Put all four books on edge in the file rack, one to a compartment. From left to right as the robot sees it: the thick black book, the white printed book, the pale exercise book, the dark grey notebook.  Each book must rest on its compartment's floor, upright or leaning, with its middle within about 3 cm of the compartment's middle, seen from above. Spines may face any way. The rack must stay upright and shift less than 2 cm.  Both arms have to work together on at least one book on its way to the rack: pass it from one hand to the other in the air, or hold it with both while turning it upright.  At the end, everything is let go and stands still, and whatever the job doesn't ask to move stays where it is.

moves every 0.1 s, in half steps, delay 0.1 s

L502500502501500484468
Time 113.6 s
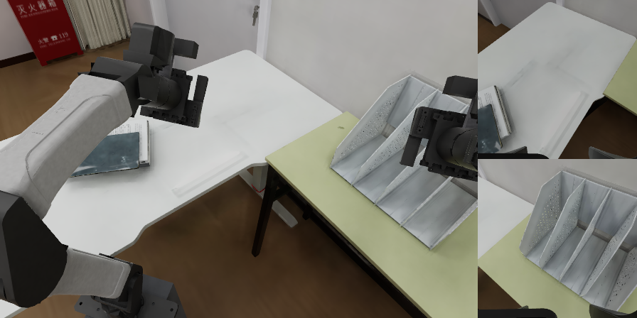C548 R591613346522562575596501472074 L471617380520567571596500473074

L503502506502500465468
L480514503501492453482
L463534496498486448500
L456544491494484448500
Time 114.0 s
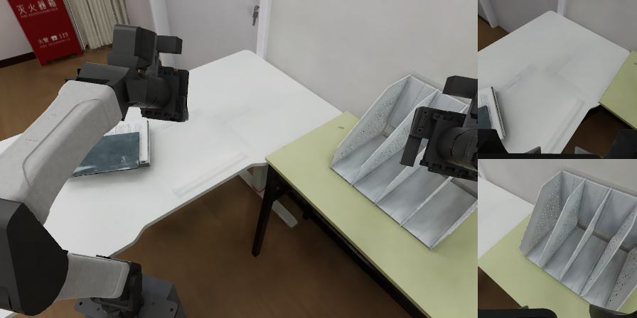C548 R591613346522562575596501472074 L467617381525562574597487478042

L458544491494486448500
L460538492496486448500
L459536495498486450500
L456536493496486450500
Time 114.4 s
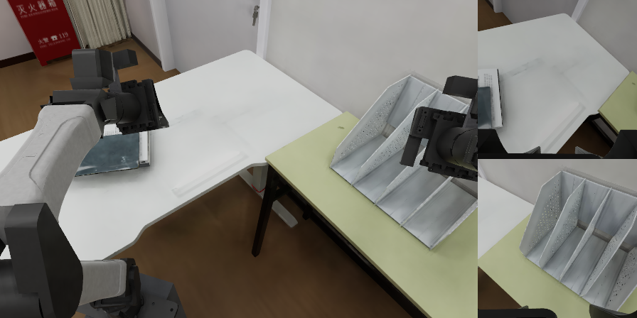C548 R591613346522562575596501472074 L456623381529558576593464492042

L454536493496486450500
L455538495496486450500
L453546495496484450500
L452552493494484448500
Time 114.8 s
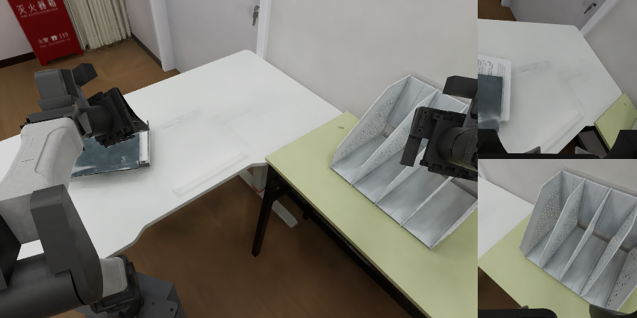C548 R591613346522562575596501472074 L444628380530551581583445504042

L452550492494484448500
L450546494494484448500
L450546494496482448500
L450546492496482448500
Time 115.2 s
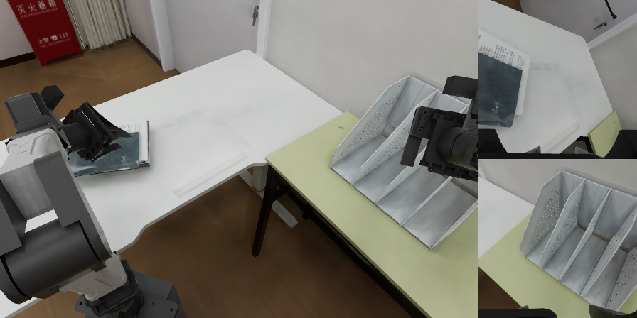C548 R591613346522562575596501472074 L432635380530546583567427516042

L450546490496480448500
L450544492496482448500
L450544492496480448500
L448546492498482448500
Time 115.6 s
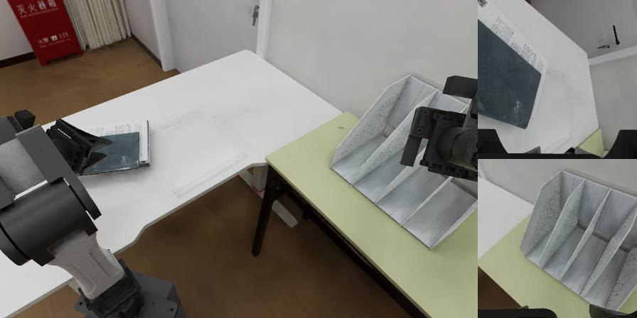C548 R591613346522562575596501472074 L420641379529541586545415526042

L446548491498482448500
L447554488496482452500
L447556486497484456500
L460542490499488468500
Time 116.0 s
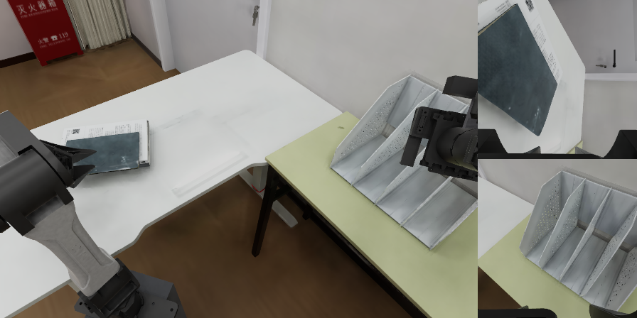C548 R591613346522562575596501472074 L410650378527538589520408533042

L456542493499490472500
L453540497500492476500
L461532498501494482500
L467534495501494482500
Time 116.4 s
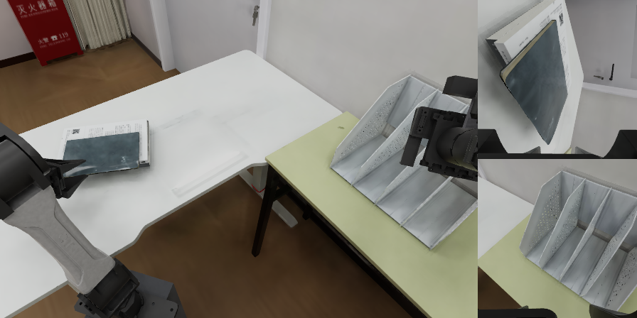C548 R591613346522562575596501472074 L403657377526536590507407535042

L477530496501496484500
L475532496499496484500
L479528495500496486500
L483524495500498488500
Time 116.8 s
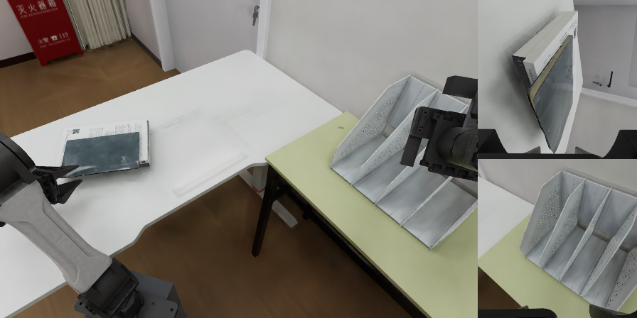C548 R591613346522562575596501472074 L396663376524535591499407536042

L489520496500498488500
L491520495500498488500
L493520495500498488500
L491520495498498490500
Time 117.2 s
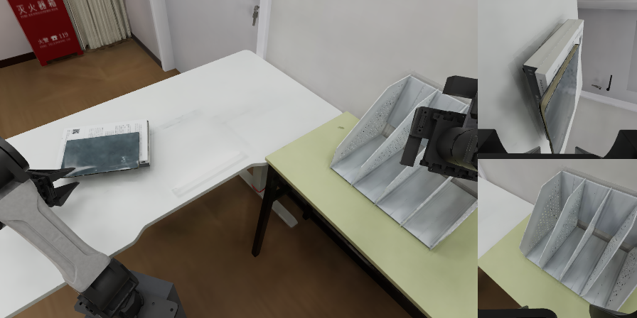C548 R591613346522562575596501472074 L393665376523534591496407536042

L491520495498498490500
L493518495498500490500
L499516494498500490500
L503514493498500490500
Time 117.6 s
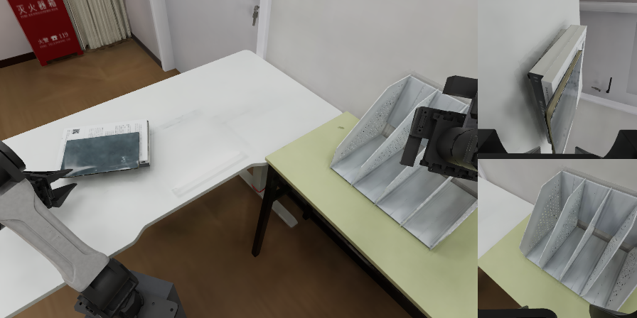C548 R591613346522562575596501472074 L391667377523534591495407536042

L509512492498500490500
L509512492498500490500
L509512492498500490500
L509512492498500490500
L509512492498500490500
L507508495499500492500
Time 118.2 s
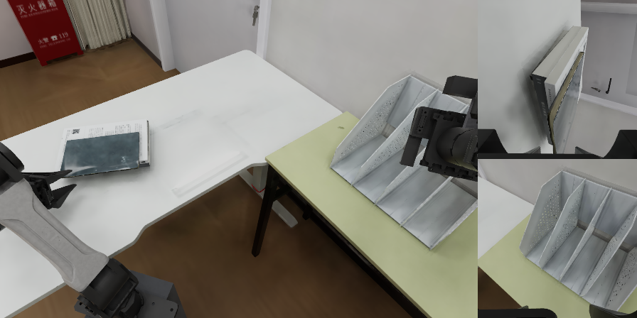C548 R591613346522562575596501472074 L391668376523534591494407536042

L508504497
L506502497
L506502497
L506504497
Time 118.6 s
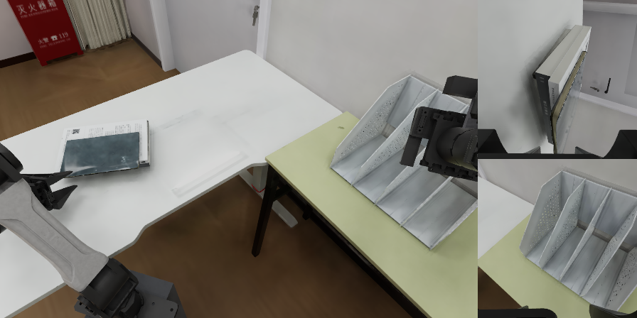C548 R591613346522562575596501472074 L391668376524534591492407536042

L504502497
L502502500
hold
hold
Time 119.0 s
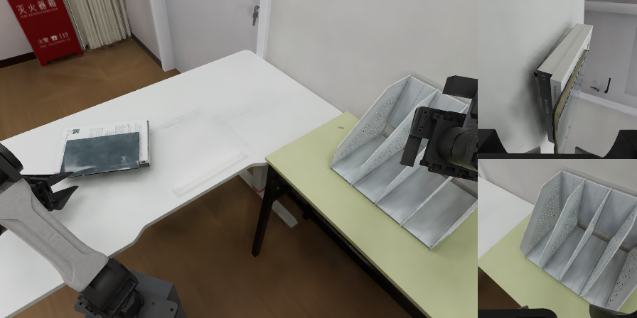C548 R591613346522562575596501472074 L392668376524534591491407537042

L497500519500498502500
L494500537503496504500
L500506551
L508510560501500506500
L512514559501500506500
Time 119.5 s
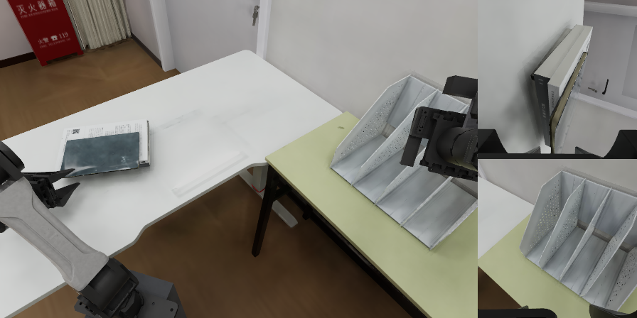C548 R591613346522562575596501472074 L392669379524533591489407536042

L507516556499498506500
L502514548501498508500
L501512542501500508500
L495506531502500510460
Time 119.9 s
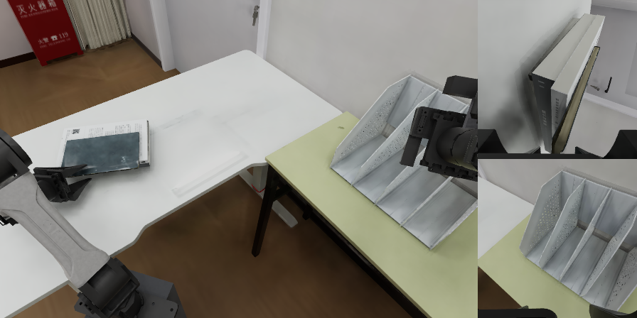C548 R591613346522562575596501472074 L397672386527533590487408537042

L488500524502498512460
L485498519502496512472
L488510514495494509486
L488510512495494509487
